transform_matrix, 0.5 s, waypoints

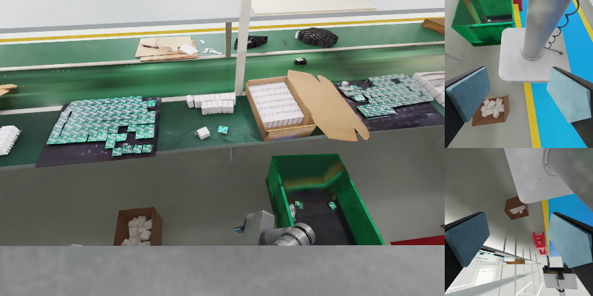R 233 -52 99, 13 48 -87, -96 26 1, 70. L 128 334 93, 0 -61 -79, -100 1 -1, 69. Base. Camera 74 1 851, 59 -1 -81, 0 -100 1
right matrix: -0.231 -0.965 0.127 0.233 -0.834 0.264 0.484 -0.052 -0.501 0.006 -0.866 0.099; gripper: 0.070
left matrix: -0.008 -1.000 0.001 0.128 -0.789 0.006 -0.615 0.334 0.615 -0.006 -0.789 0.093; gripper: 0.069
base: 0.000 0.000 0.000

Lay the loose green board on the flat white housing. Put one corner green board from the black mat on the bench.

right matrix: -0.230 -0.965 0.127 0.233 -0.834 0.263 0.485 -0.052 -0.501 0.005 -0.865 0.099; gripper: 0.069
left gripper: 0.068
base: 0.025 0.001 0.002
